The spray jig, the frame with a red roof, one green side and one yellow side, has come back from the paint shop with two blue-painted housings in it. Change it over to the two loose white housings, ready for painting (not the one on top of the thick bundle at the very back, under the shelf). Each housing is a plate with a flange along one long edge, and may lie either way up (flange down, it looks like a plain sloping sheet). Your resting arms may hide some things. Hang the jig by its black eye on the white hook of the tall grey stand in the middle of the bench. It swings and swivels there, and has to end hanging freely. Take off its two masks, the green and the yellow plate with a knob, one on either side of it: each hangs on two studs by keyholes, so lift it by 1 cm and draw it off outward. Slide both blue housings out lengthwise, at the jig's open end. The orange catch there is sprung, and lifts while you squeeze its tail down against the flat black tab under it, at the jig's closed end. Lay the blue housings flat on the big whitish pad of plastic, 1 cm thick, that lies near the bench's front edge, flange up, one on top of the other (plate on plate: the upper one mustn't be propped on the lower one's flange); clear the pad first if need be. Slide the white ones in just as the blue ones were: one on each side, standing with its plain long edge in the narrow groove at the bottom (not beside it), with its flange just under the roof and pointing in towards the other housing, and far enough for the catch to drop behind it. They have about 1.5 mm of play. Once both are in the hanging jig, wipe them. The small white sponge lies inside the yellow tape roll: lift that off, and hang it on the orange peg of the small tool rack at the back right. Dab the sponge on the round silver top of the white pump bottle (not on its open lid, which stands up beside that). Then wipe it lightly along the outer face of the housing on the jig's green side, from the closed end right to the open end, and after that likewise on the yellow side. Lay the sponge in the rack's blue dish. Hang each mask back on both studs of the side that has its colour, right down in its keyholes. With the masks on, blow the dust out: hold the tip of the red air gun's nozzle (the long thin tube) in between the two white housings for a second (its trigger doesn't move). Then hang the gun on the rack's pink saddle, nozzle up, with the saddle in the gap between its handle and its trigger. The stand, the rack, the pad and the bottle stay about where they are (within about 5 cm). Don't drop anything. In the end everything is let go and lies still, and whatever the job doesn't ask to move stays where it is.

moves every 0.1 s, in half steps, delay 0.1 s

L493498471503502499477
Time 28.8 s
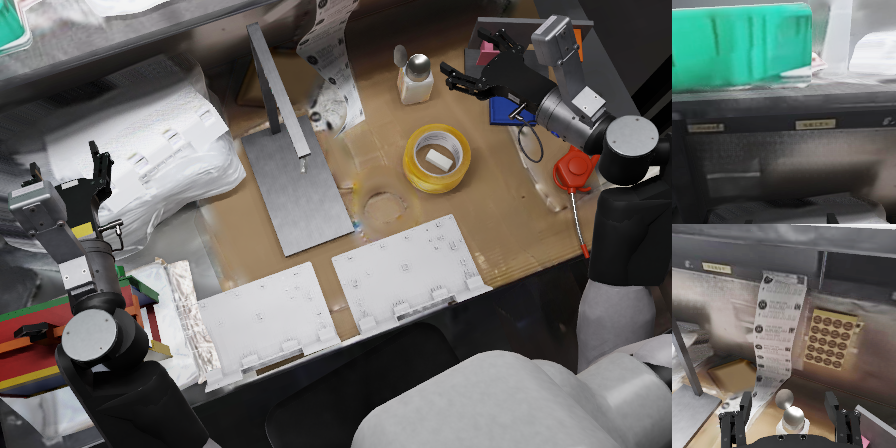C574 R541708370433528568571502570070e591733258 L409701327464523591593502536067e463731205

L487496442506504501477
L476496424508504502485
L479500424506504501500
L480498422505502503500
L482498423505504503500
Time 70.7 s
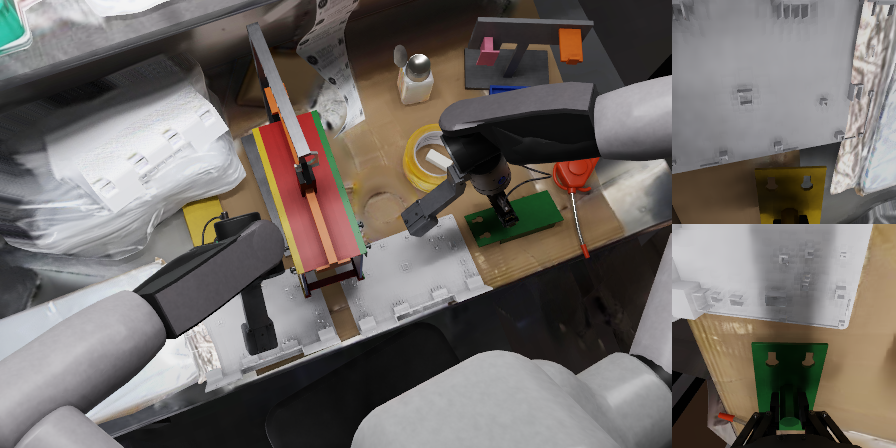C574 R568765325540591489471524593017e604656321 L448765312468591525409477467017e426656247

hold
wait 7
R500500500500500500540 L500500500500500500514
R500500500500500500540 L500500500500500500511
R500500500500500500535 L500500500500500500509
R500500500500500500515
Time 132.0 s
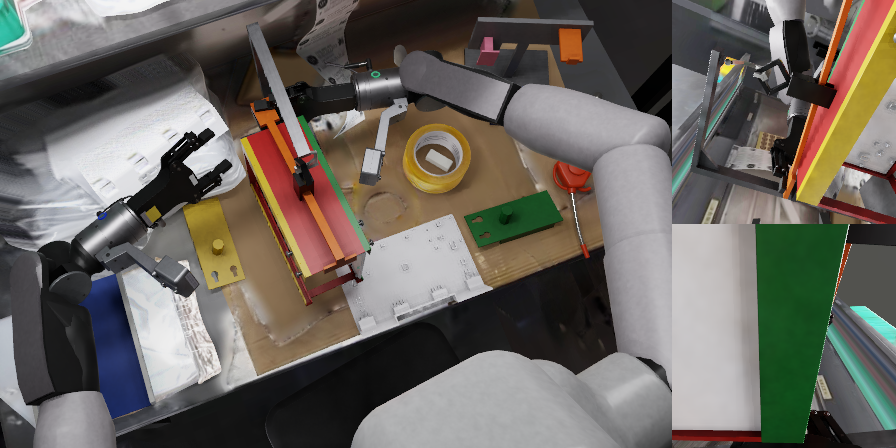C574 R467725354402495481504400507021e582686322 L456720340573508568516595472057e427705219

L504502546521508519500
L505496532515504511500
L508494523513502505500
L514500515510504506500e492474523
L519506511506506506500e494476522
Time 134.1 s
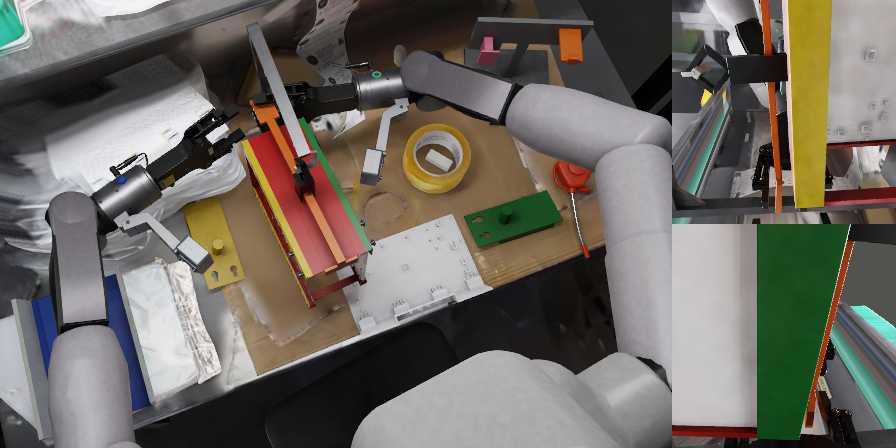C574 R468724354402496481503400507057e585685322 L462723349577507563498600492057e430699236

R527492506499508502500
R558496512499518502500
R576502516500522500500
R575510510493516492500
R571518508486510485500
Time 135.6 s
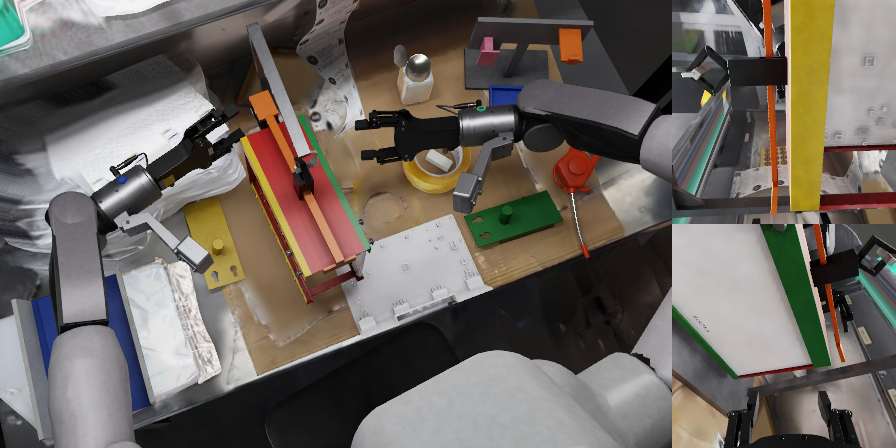C574 R509736344402520497480411541057e623673308 L462723349577507563498600492057e430699236

R552514456481502489500
R554514453481502489500
R553514454479504488500
R552514453479504488500
R552514453482504487500
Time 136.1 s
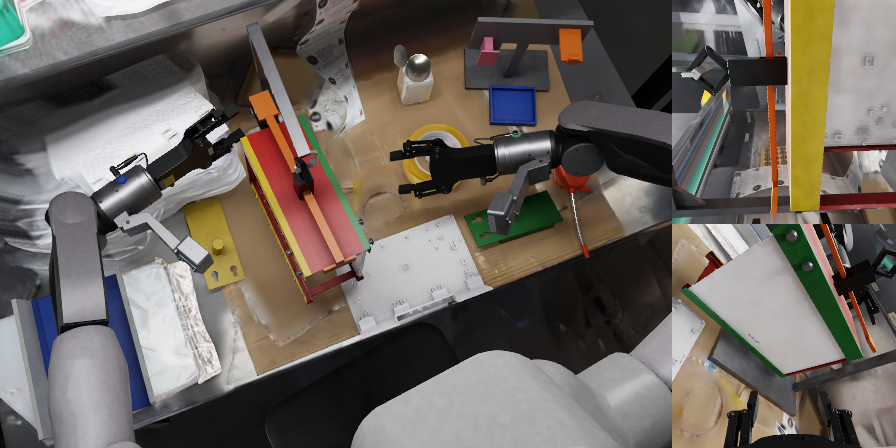C574 R523740333405530495472422557057e633668299 L462723349577507563498600492057e430699236

R551512455482504487500
R552512456480504486500
R553514454480506486500
R550514457482506487500
R551516455480506486500
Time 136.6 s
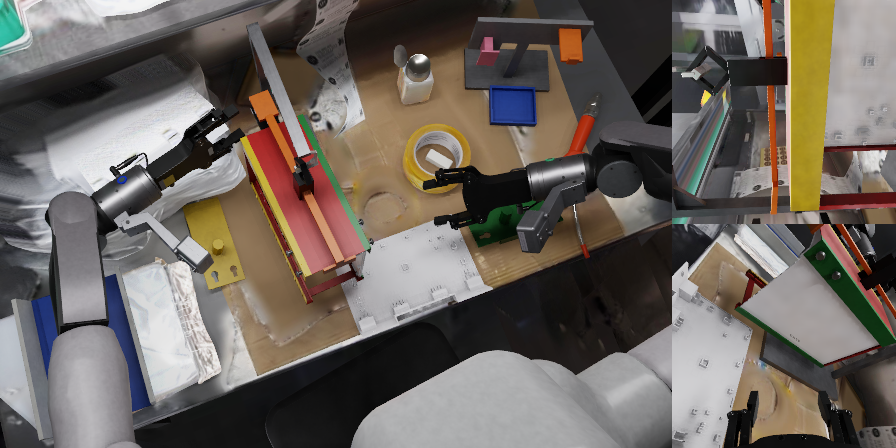C574 R536744322409541493466437569057e640663289 L462723349577507563498600492057e430699236

R553516454478506485500
R550514457482506487500
R550514457482506487500
R552518453478506485500e508464474
R544516458483506486500e504466481
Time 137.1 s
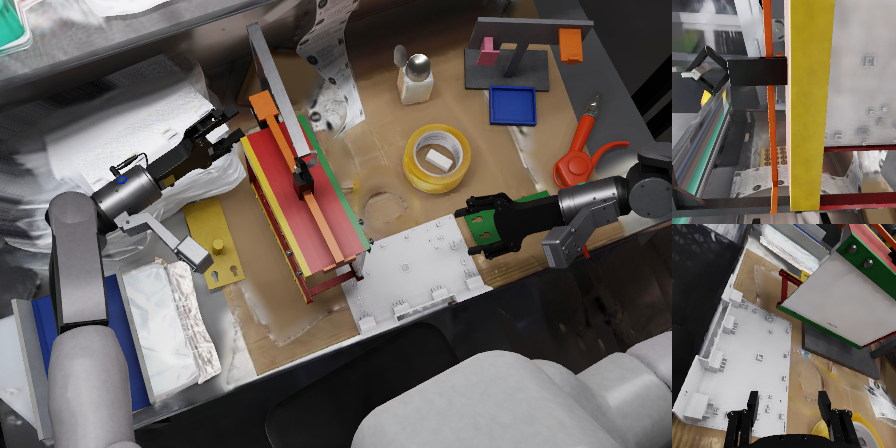C574 R549748312414550490463454581057e644657280 L462723349577507563498600492057e430699236

R545522454481506485500
R543522453480508486500
R537520459484508488500
R521512471489504491500
R514512476491502492500
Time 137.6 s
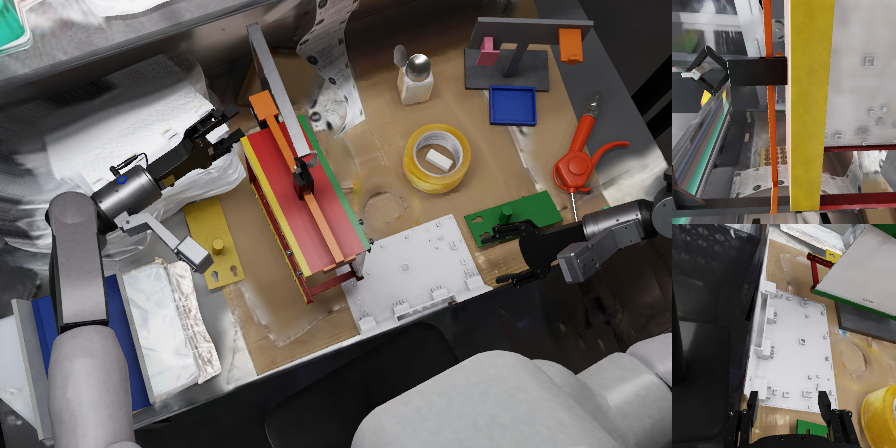C574 R559753302420559487463470588057e645651276 L462723349577507563498600492057e430699236

R510512478491504495500
R510512478491504495500
R509512480491504495500
R505510482493502496500
R504508484495502497500
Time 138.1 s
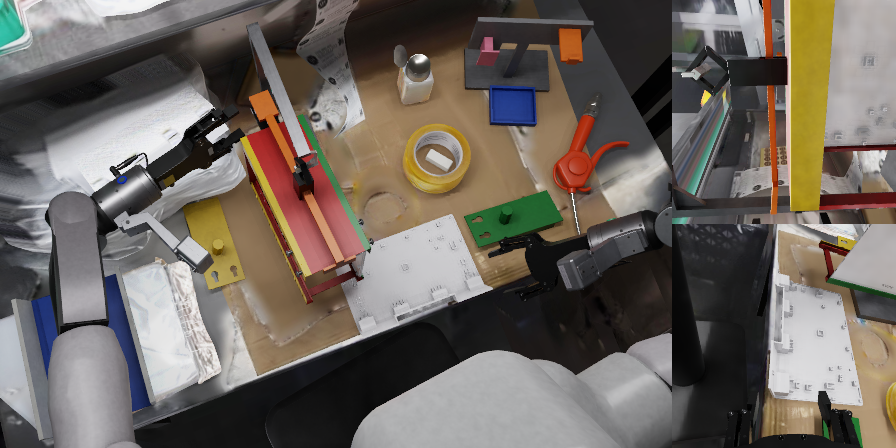C574 R561756298423562485465477591057e645650275 L462723349577507563498600492057e430699236

R503506486495502497500
R505506487495502497500
R505506487495502497500
R502506488
R499502493
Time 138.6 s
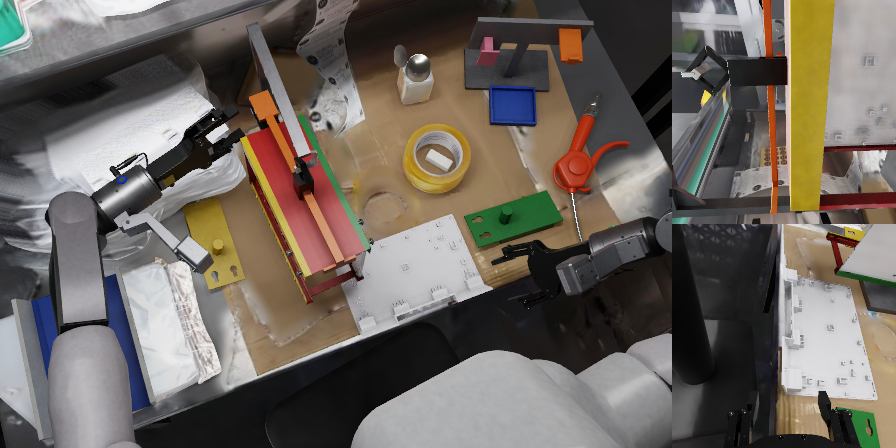C574 R563758296424563485465481592057e645650275 L462723349577507563498600492057e430699236

R498500496
hold
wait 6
R486512497500500500466 L516502512
R475520495500500500466 L531502522
R473520491499500502477 L538502522
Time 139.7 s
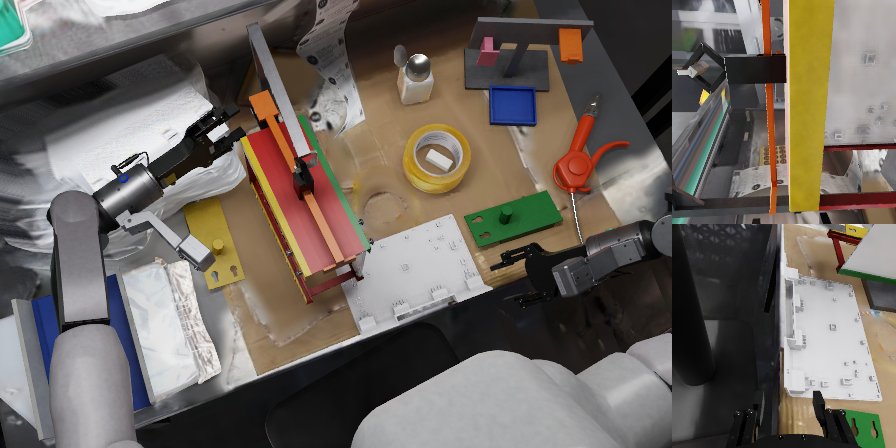C574 R560760295424563485466481592029e645651277 L464723351577507563498600491057e431698237

R484510496499500502495 L523500513
R489510496 L517502510e499486511
R488512498 L516502512e498484512
R488512498 L518508508
R490510497 L516502509
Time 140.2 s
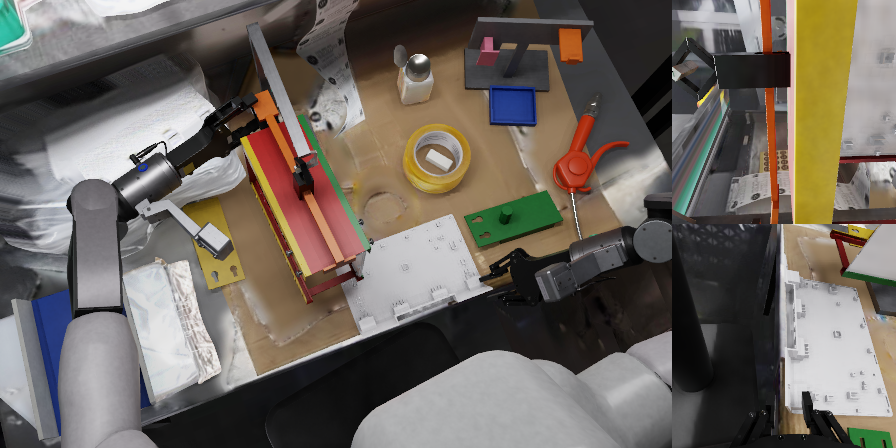C574 R556762294423562484466481592024e644654280 L469723354577507563498600492057e432697240

R492510498 L516500509
R492510498 L514500508
R494510499 L514502508
R494508499 L514502508e499486511
R497506501 L509502505e496486507
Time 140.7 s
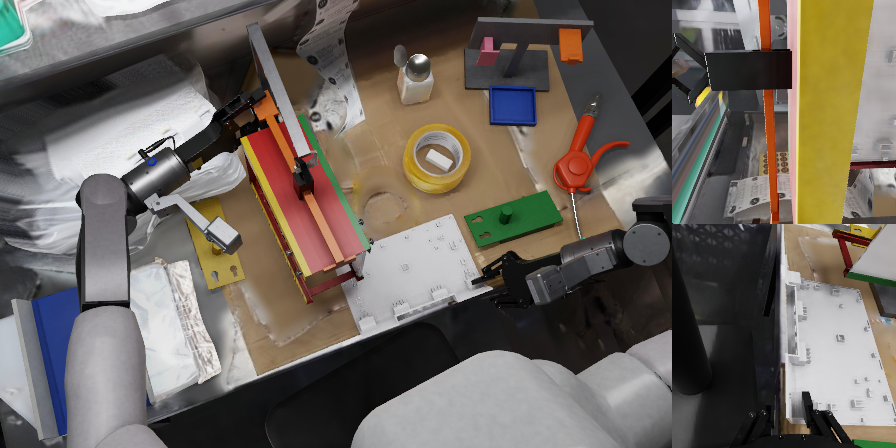C574 R554764293423562484466481592024e643656282 L472723356577506563499600492057e433697241

L503504499
hold
hold
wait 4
R500500500500500500475 L501502498500500500460
R500500500500500500476 L501504498500500500460
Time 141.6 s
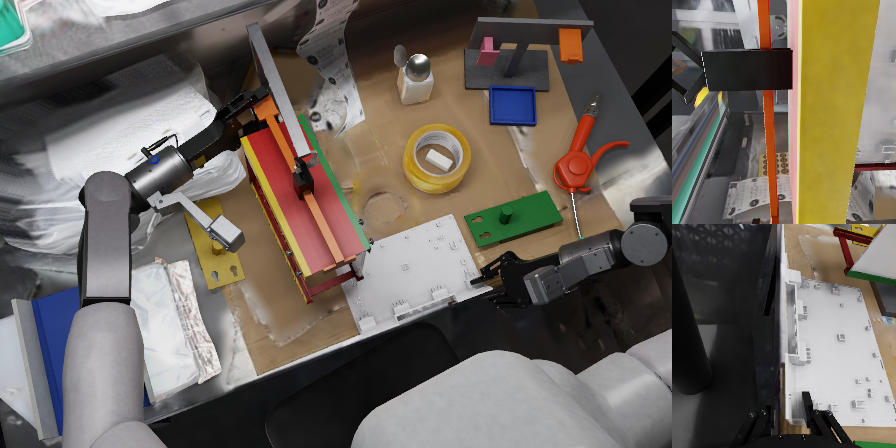C574 R554765294424563484466481592013e643656282 L472723356577507563498600492045e433696242

R504486493500500500487 L503506499500500500460
R508472486500500500494 L502506501501500498472
R514460464491496495494 L502502501501500498480
R515456449483494493494 L503502499500500500480e497490505
R514456448483496493494 L503502499500500500480e495488504
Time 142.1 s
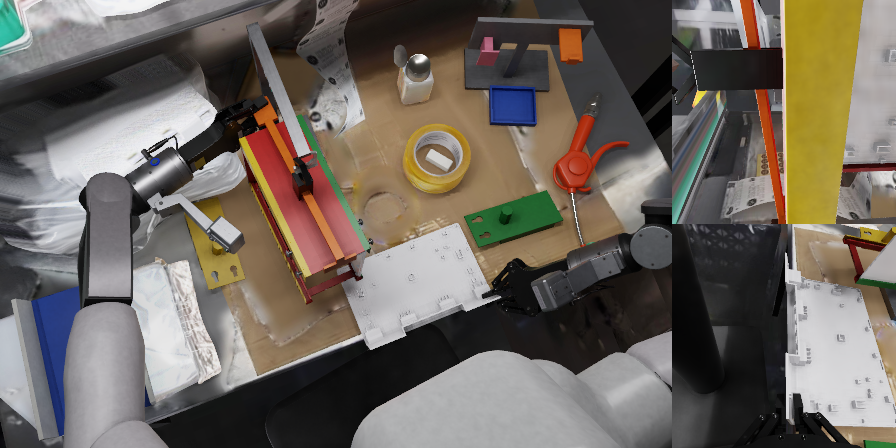C574 R557758285427564477463491592007e645650276 L472725356577507563498600492021e433696242

R516456452474500492494
R515454453468506491494
R514456464467510493494 L488502493501486498490
R513458468465512496494e494466490 L473502487502472497490
R513462477466516499494e492470498 L466504474502468497490
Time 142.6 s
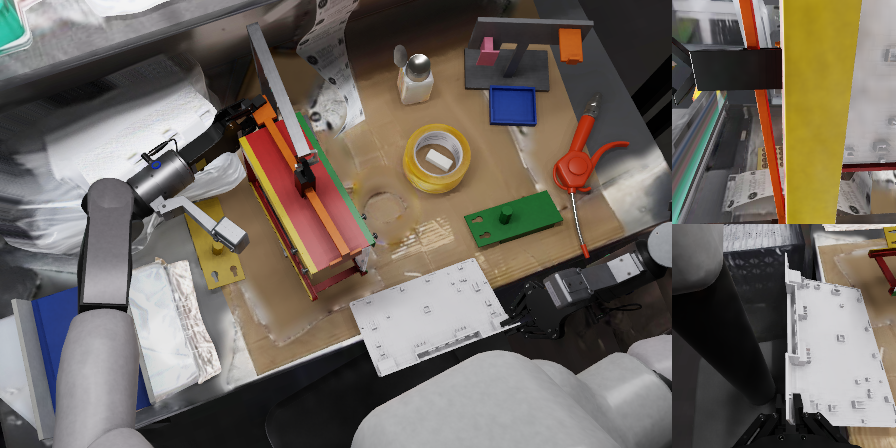C574 R560748275428560465469517593007e645644271 L469725356570506571499600493021e429696236

R512464479468516500494 L470504472502468497490
R509466484468516500494 L472504468502468497490
R506468490468518500494 L475504467501468498490
R503474495469518503494 L475504467503468499490
R503476495469518503494 L478504467503468499490
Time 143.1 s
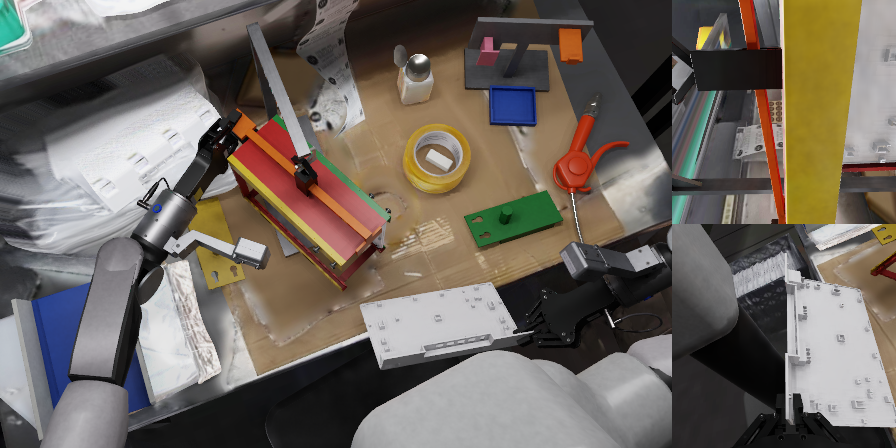C574 R562739272421546460484547587007e644639271 L460724350543502590503600497021e422700215

R501480494468520500494 L480504463502468497490
R500482496468520500494e493492517 L481506461502468497490
R502482497467520502494e492494518 L491506476501482498490
R501482494467518502494 L501506489
R500484496467518502494 L499504497
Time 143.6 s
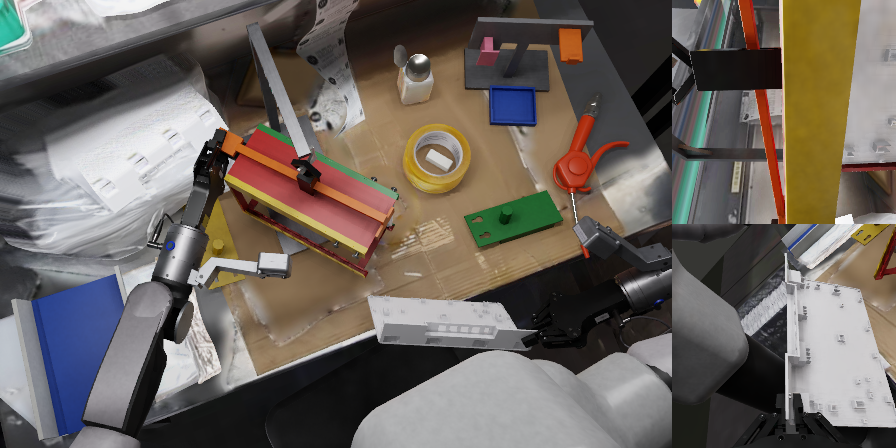C574 R562734271413534463498571570007e643639273 L457724344527500596505600499021e422702205

R499482497467518502494 L501504498
R498482499467518502494 L501504498
R497482501467518502494 L501504498
R498480503468518505494 L501504498
R496478507468520507494e494502519 L501504498
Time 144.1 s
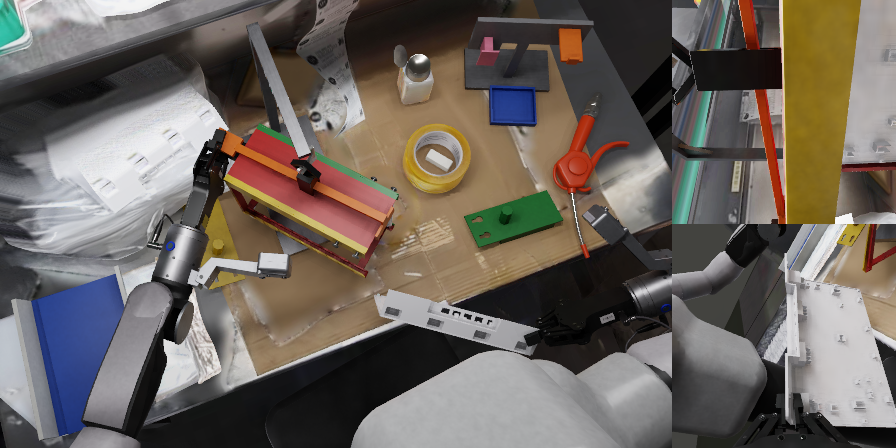C574 R561730271408523469506587549007e642639275 L457724344527500596505600499021e422702205

R495480509471520507494e494502519
R496484507476514505494
R495486509481512505494
R495488509484510505494
R496488507484510505494
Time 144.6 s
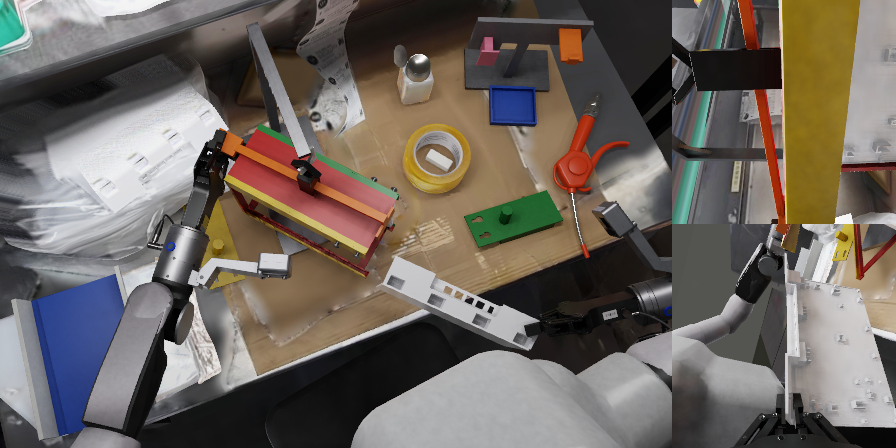C574 R560726274403513479507596529007e642640277 L457724344527500596505600499021e422702205

R495486509485510505494
R496488507485510505494
R497490505491508504494
R499494502
R499496502
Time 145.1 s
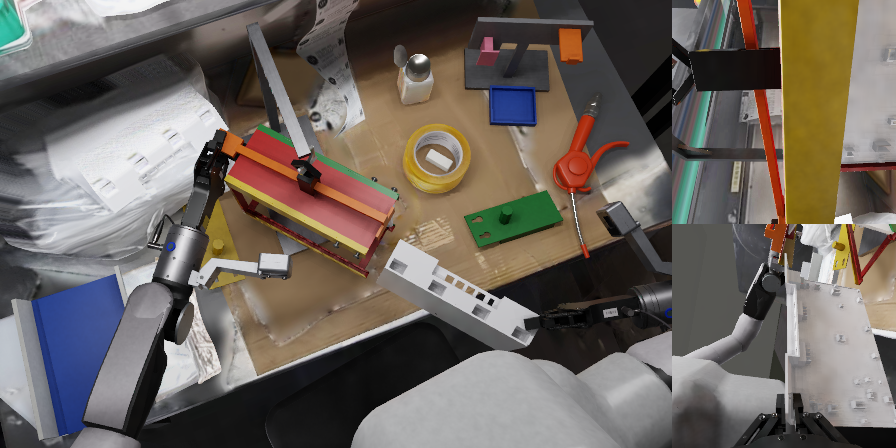C574 R560724275402509484506598519007e642640278 L457724344527500596505600499021e422702205

R497496501
R497496501
R499496502
R499496502
R499496502
R499496502
R499496502
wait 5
R495500504
R491500508
R488500509
R488498509
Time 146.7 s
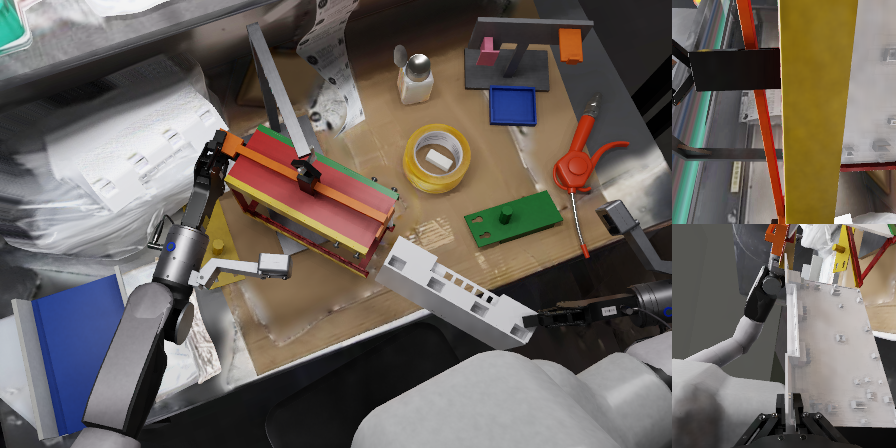C574 R559724277402509485506598519007e642641278 L457724344527500596505600499021e422702205

R484500512
R479502513
R479504509
R483506506
R483504506
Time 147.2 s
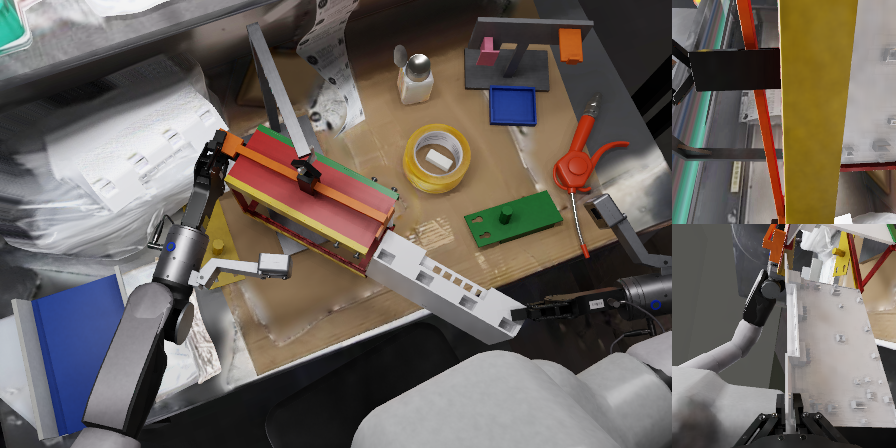C574 R555725279402509485506598519007e642642279 L457724344527500596505600499021e422702205

R483502509
R487502506
R490500506499498497494
R489496507
R489494507500500496494
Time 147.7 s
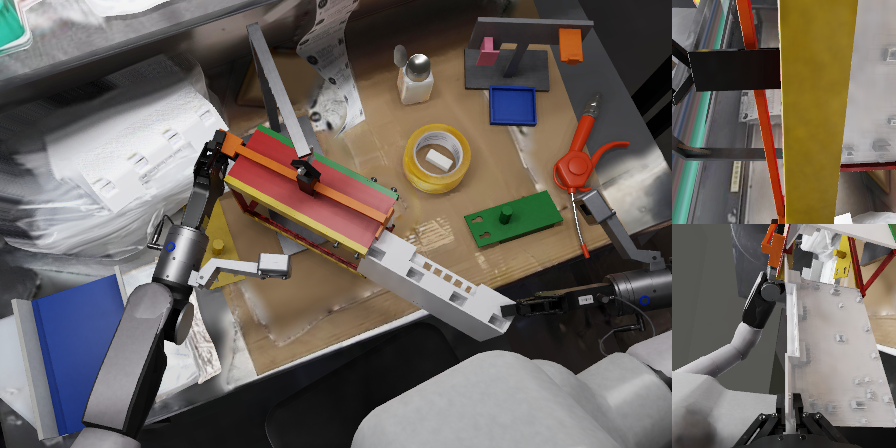C574 R552724280402509484506598518007e642643279 L457724344527500596504600499021e422702205

R489494507
R492496507499500497494
R495500504
hold
hold
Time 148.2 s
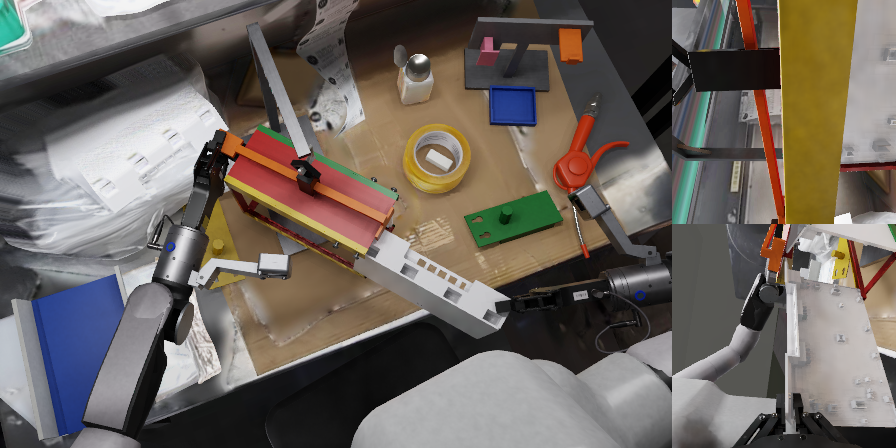C574 R550723281402511484508598518007e642642278 L457724344527500596504600499021e422702205

hold
R478488515497498494494
R454476529492498486494
R462480522494500490494
R459492523
R446500531
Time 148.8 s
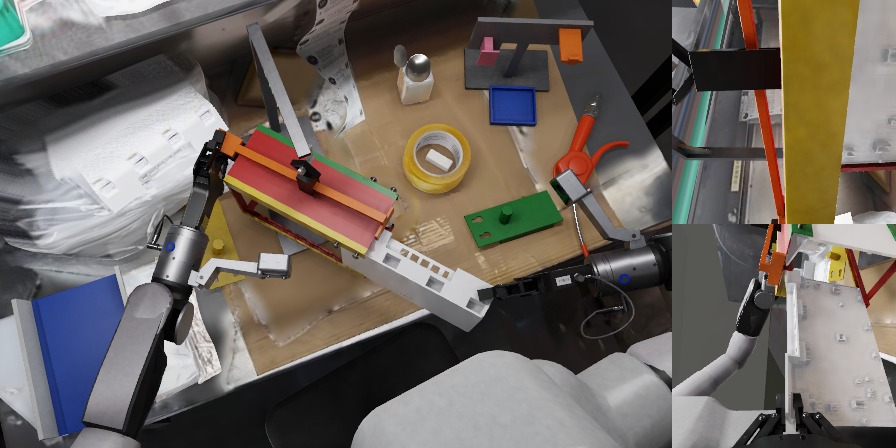C574 R540721287403516484514598513007e642642277 L457724344527500596504600499021e422702205

R453502526
R451502525
R443502532
R453502526
R454502524
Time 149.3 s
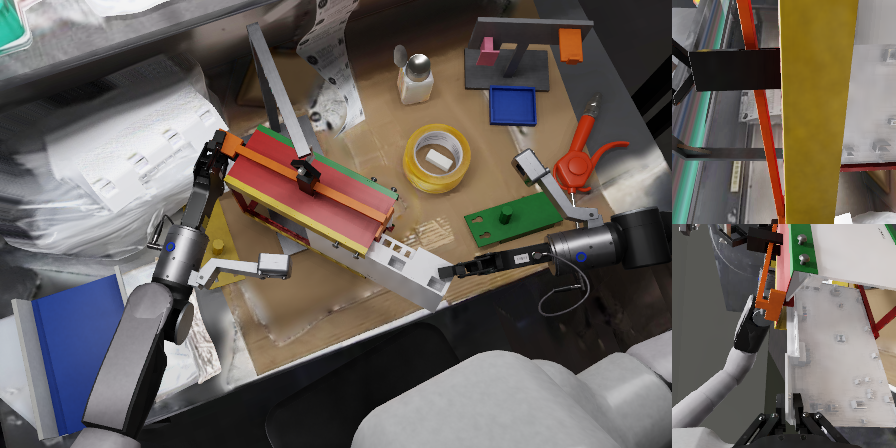C574 R529721293403516484514598513007e642650282 L457724344527500596504600498021e422702205

R451502525
R454502524
R473502515
R477502512
R477502512
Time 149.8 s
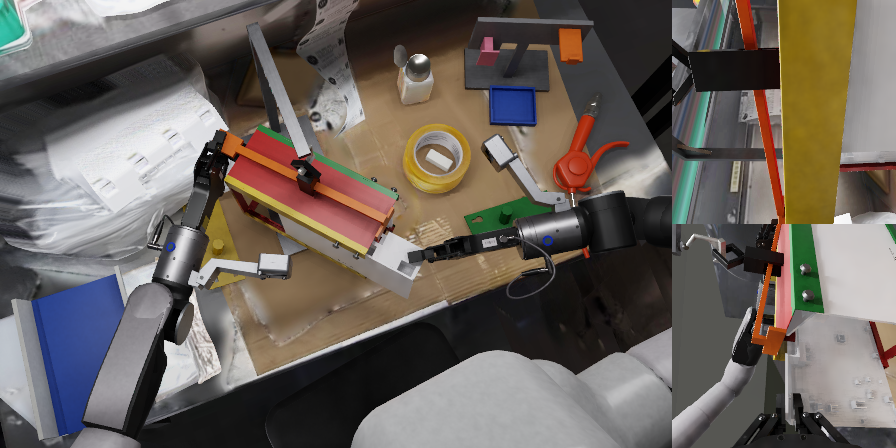C574 R520722299403516484514598513007e641658287 L457724344527500596504600498021e422702205

R477502512
R481500510
R483500509
R486500508
R487500506
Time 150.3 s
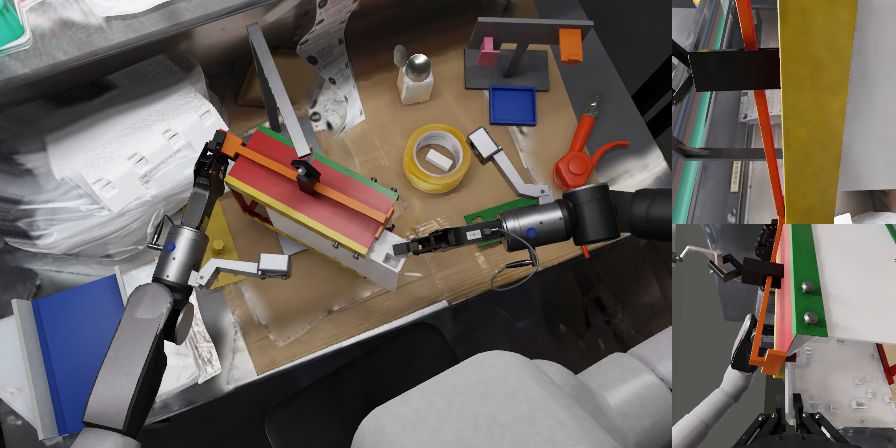C574 R516722301403516484514598513007e640661290 L457724344527500596504600498021e422702205

R487500506
R487500506
R491500504
R496500502
hold
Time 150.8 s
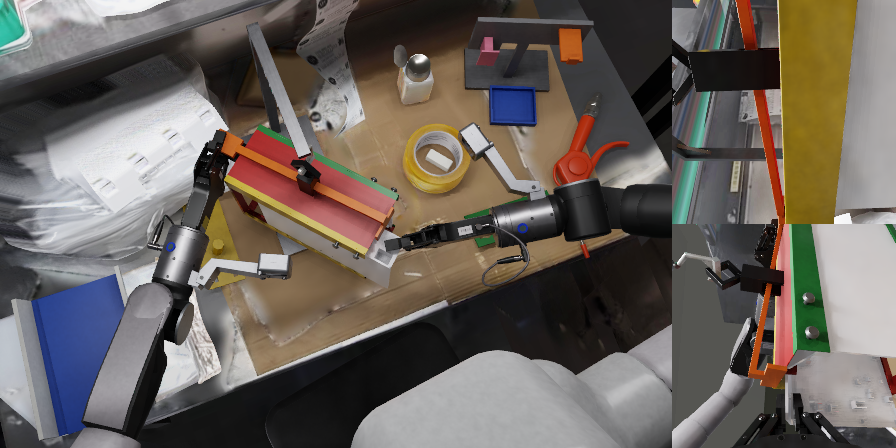C574 R513722302403516484514598513007e639663291 L457724344527500596504600498021e422702205

hold
hold
R500500500500498500520
R500500500502498501520
R500500500502500501516
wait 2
